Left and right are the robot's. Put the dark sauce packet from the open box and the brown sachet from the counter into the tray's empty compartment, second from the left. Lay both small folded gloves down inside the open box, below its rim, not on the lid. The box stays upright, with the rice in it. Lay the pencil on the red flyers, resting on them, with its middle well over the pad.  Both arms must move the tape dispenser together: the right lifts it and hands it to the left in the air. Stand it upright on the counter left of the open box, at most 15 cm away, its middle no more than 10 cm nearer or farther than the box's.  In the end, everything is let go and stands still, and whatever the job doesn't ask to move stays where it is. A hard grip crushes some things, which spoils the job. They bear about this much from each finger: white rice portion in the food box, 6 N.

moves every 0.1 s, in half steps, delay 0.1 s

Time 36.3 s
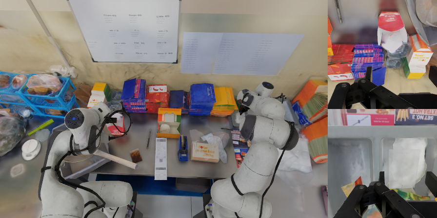C555 R653789435499600505400499503066e608669337 L421711376499586551400497502088e431671224

R496506490
R500506498
R502506502
R504504506
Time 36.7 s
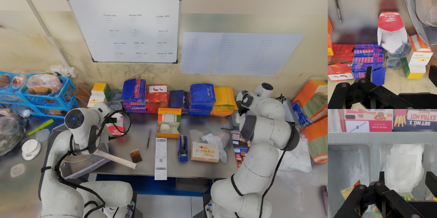C555 R652789433500600504400499503066e608668336 L421711376499586551400497502088e431671224

R504502506
R502502506
R502502506
R502502506
R502502506
R502502506
R502502506
R498520504
R496532502
R494538502500498500500
R494542500
R496538500
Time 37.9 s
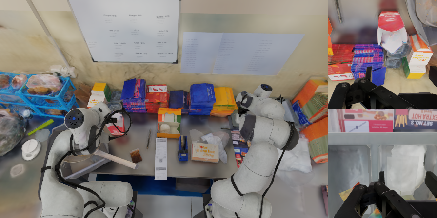C555 R652794434500600504400500503066e608670337 L421711376499586551400497502088e431671224

R496532500
R496526500
R496522500
R496520500
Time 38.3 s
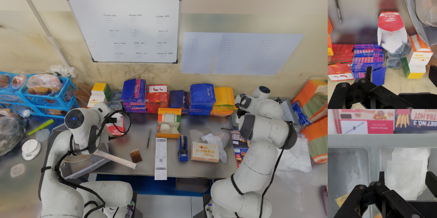C555 R652797433500600504400500503066e608671338 L421711376499586551400497502088e431671224

R496520500
R496518500
R496514500
R496510502
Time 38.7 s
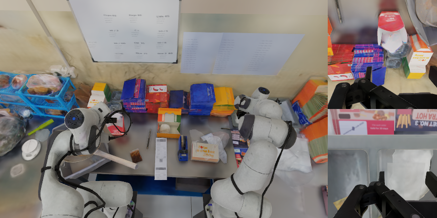C555 R652800433500600504400500503066e609672339 L421711376499586551400497502088e431671224

R496506502
R496504502
R496504502
R496504502
R496504502
R496504502
R496502502
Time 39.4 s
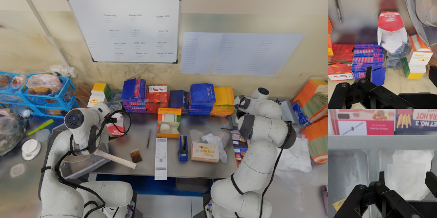C555 R651800433500600504400500503066e609672339 L421711376499586551400497502088e431671224

hold
hold
hold
hold
R502498500502500502460
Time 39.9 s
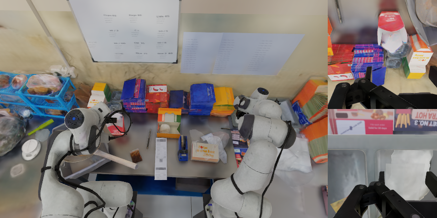C555 R651800434500600504400500503066e609673340 L421711376499586551400497502088e431671224

R502498500502500502460
R500498500502500502460
R498500498500500502460
R496502496500500502466
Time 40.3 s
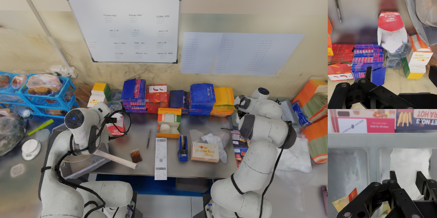C555 R652800434500600505400500503034e609673339 L421711376499586551400497502088e431671224

R494502496500500502465
R494502496500500502465
R496502496
R496502496
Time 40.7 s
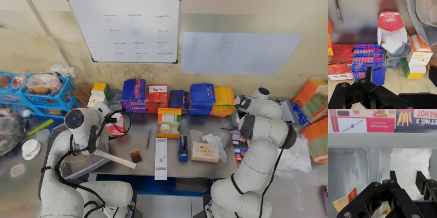C555 R652800434500600505400500502034e609673339 L421711376499586551400497502088e431671224

R496502494
R498502494
R498478496
R498452496
R485420469
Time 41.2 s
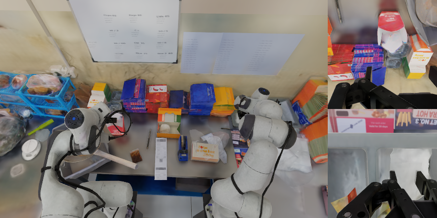C555 R651800434499600505400499502034e609671338 L421711376499586551400497502088e431671224

R473390439
R457374404
R462396410
R455400394
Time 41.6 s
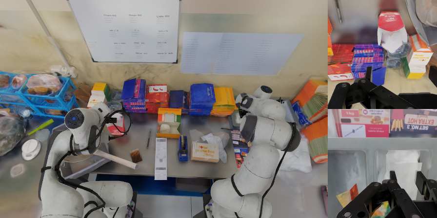C555 R648787428499600506400499503034e606664331 L421711376499586551400497502088e431671224

R453404386
R448402374
R455410388
R463420402
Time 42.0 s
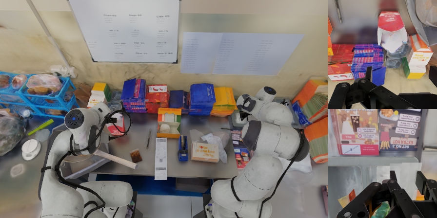C555 R642776415498600506400497503034e601653318 L421711376499586551400497502088e431671224

R477444433
R488466457496500494490
R499480476496500494490
R503488486496500494490
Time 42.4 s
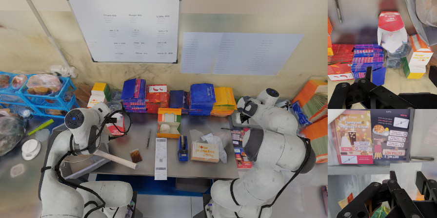C555 R639770407497600507400497503034e597648309 L421711376499586551400497502088e431671224

R506488490496500494490
R506488492496500494490
R504488492498500494490
R504486496
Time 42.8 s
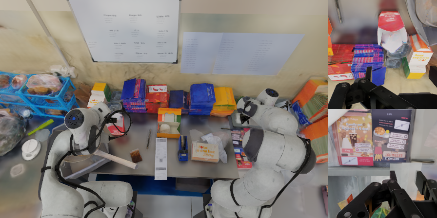C555 R639771407499600505400499501034e597648308 L421711376499586551400497502088e431671224

R502488496
R500492496
R500498496
hold
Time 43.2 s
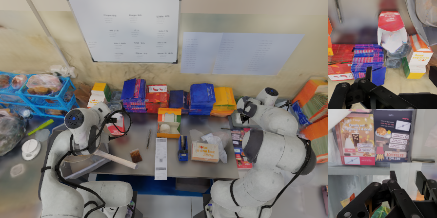C555 R639768406500600505400500502034e596648307 L421711376499586551400497502088e431671224

R500504498
hold
hold
hold
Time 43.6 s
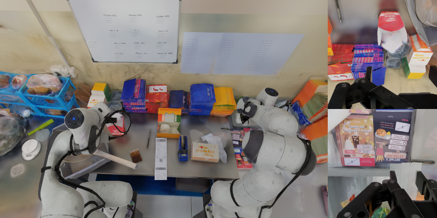C555 R639769406500600505400500502034e596648307 L421711376499586551400497502088e431671224

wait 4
R490502508e500502504
R463504520e494502508
R418508538e485504515
R364514556500502500490e475506523
R315522567e463508530
R275528567e456510536
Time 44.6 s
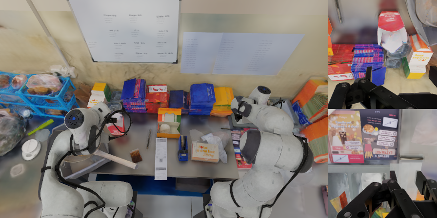C555 R623769412500600505400499504034e593648308 L421711376499586551400497502088e431671224

R246536558498502498490e448512538
R228542541e442514541
R215544521e436516539
R214544501500502500490e432518535
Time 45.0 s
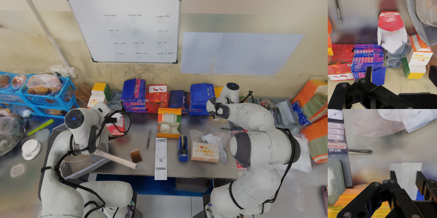C555 R581772417501600504400500504034e584648311 L421711376499586551400497502088e431671224

R225542481e429518529
R244540464e431518523
R274538454502502500490e435518519
R310534455e443516515
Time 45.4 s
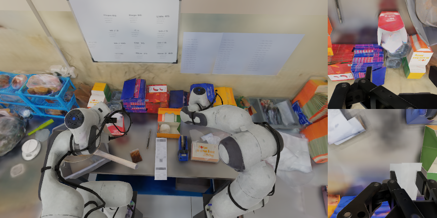C555 R539776410501600504400500505034e574649312 L421711376499586551400497502088e431671224

R352530463e455516514
R405524478e467514516
R452518500e481512519
R483514515
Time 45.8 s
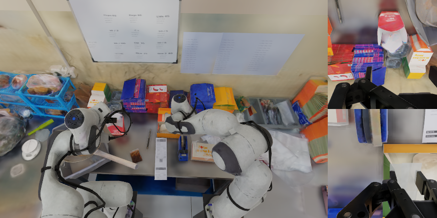C555 R520779401501600505400501505034e569650311 L421711376499586551400497502088e431671224

R495512522
R495512522
R495512522
R495512522
R495512520
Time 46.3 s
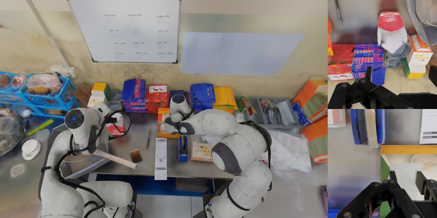C555 R520779402501600505400501505034e568651312 L421711376499586551400497502088e431671224

R495512514
R494508506
R494502500
R498498498
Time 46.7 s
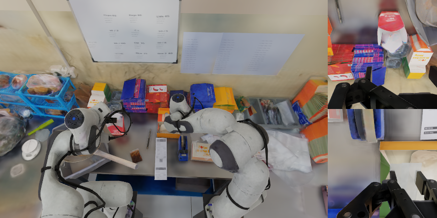C555 R519781405501600505400501506034e567652314 L421711376499586551400497502088e431671224

R500494496
R502494496
R504494496
R504494496
R504494496
R504496496
R504494496
R502496496
R502514494
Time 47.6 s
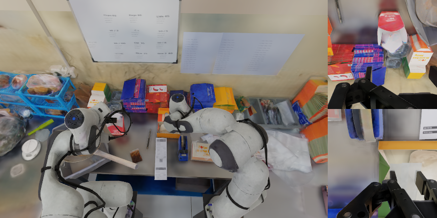C555 R519781405501600505400500506034e567652314 L421711376499586551400497502088e431671224

R502536492
R502564492
R500584494
R498578496
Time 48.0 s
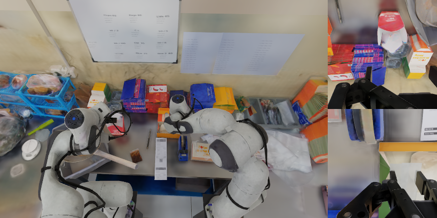C555 R519784404501600505400500505034e567653316 L421711376499586551400497502088e431671224

R496578500
R496570502
R496558504
R496552504
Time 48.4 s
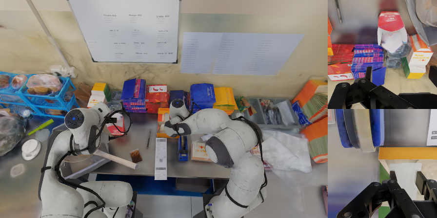C555 R519793403501600505400500505034e565655319 L421711376499586551400497502088e431671224

R496546504
R496542504
R496540504
R496536504
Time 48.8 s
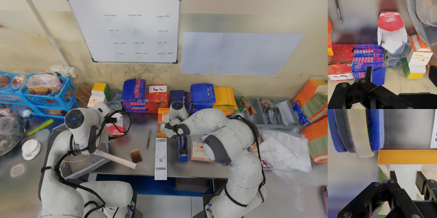C555 R519797403501600505400500505034e563657322 L421711376499586551400497502088e431671224

R496536504
R496536504
R496536504
R498532506
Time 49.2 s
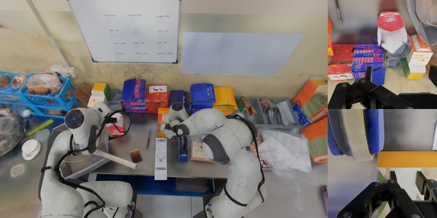C555 R519799403500600505400500505034e563658323 L421711376499586551400497502088e431671224

R498526506
R496522506
R496518506
R496518506
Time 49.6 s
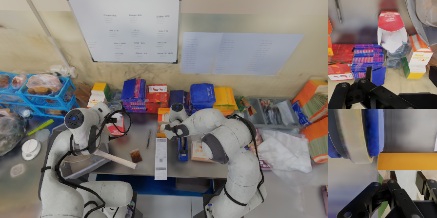C555 R519801403500600505400500505034e562659324 L421711376499586551400497502088e431671224

R496518506
R498518506
R498514506
R498508506
R498502506
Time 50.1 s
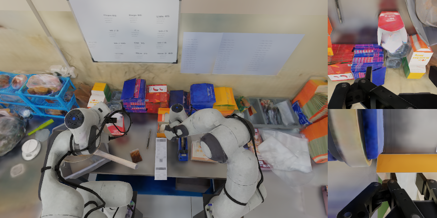C555 R519803403500600504400500506034e562660325 L421711376499586551400497502088e431671224

R500496504
R500496502
R502496498
R502496496
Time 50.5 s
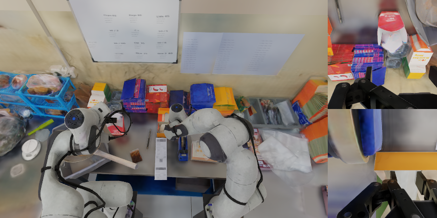C555 R518803404500600505400500506034e561660325 L421711376499586551400497502088e431671224

R502498496
R502498496
R502498496
R502498496
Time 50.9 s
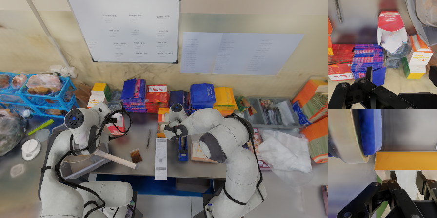C555 R518803404500600505400500506034e561660325 L421711376499586551400497502088e431671224

R502498496
R502498496500500500514
R502498496500500502506
R502498496500500502506
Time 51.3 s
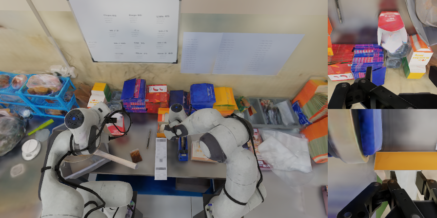C555 R518803404501600505400500506038e561660325 L421711376499586551400497502088e431671224

R502498496
R502498496
R502498496
R502498496
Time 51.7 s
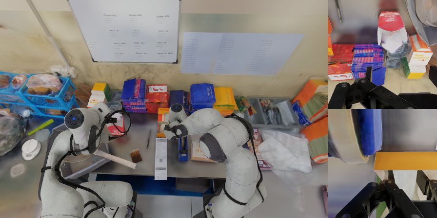C555 R519803404501600505400500506040e561660325 L421711376499586551400497502088e431671224

R502496496
R502496498
R502496500
hold
hold
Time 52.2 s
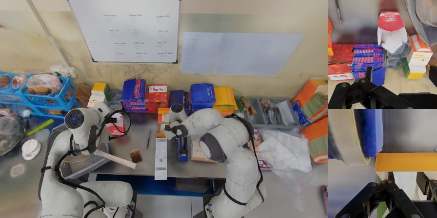C555 R519803404500600505400500506040e561660325 L421711376499586551400497502088e431671224

R498478500
R496458498
R486420491496498500500
R479388481494496498500
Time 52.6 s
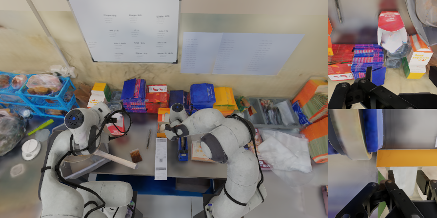C555 R519799405500600507400499506040e563658322 L421711376499586551400497502088e431671224

R458394464488492499500
R440412453486490499500
R427438447484488499500
R417470448484486497500
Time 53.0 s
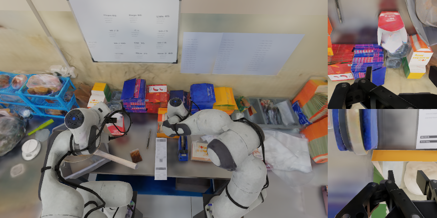C555 R513784399500600502400500503040e565653315 L421711376499586551400497502088e431671224

R411490448482486497500
R408502450482486497500
R406506452482486497500
R402510457482486495500
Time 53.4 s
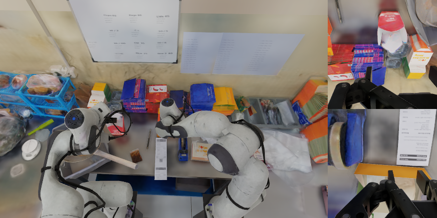C555 R501781388501600495400501495040e563652313 L421711376499586551400497502088e431671224

R402512459480486495500
R398516459480486495500
R396516459480488495500
R398518459480488497500
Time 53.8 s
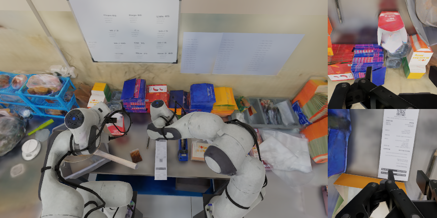C555 R491781381503599489401502488040e560654314 L421711376499586551400497502088e431671224

R398522459478488495507
R400528457478486495507
R400532459478486495507
R400542459478484495512
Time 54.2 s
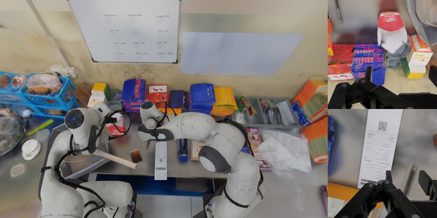C555 R479782373506598482402502480047e554658317 L421711376499586551400497502088e431671224

R400550459476484495512
R402554461474482495512
R408554464476482495513
R417552470478484497512
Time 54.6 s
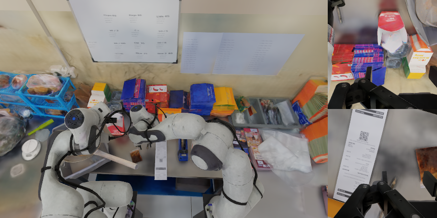C555 R468787365510596473404502472059e547665321 L421711376499586551400497502088e431671224

R427546475480486497512
R439538481482488497500
R447532484484490497500
R455526490486492499500
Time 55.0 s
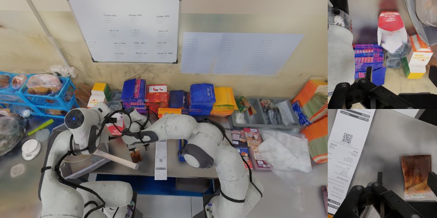C555 R460792361513594468406501467071e541671325 L421711376499586551400497502088e431671224

R461522490488494499505
R466522492490494498505
R467520490490494498500
R467522490490494498500
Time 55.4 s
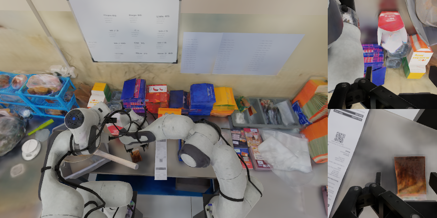C555 R457793360513593466406501465076e539675326 L421711376499586551400497502088e431671224

R469522489490494498500
R472522491490496498500
R476520495490496498500
R480518497492498498500
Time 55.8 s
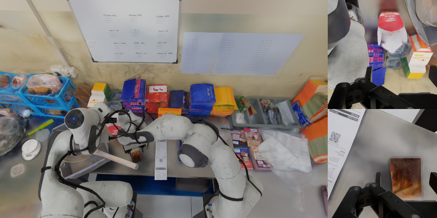C555 R455794358514592465407500463076e538676327 L421711376499586551400497502088e431671224

R482514499492498498500
R484514499494498498500
R486512497494498498500
R486514497494498498500
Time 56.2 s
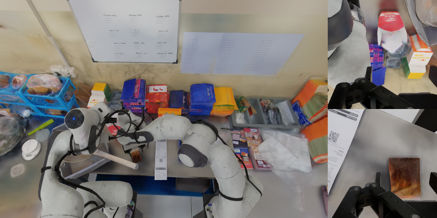C555 R455794358514592464407500463076e537678327 L421711376499586551400497502088e431671224

R484512501
R484508505
R488502509
R492496508
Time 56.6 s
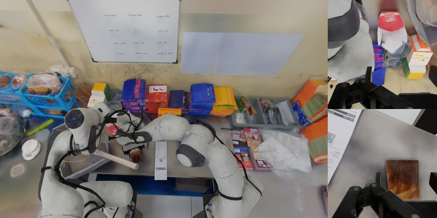C555 R453797357515591461407500462076e535680328 L421711376499586551400497502088e431671224

R498492506
R502492504
R504494500
R506498500
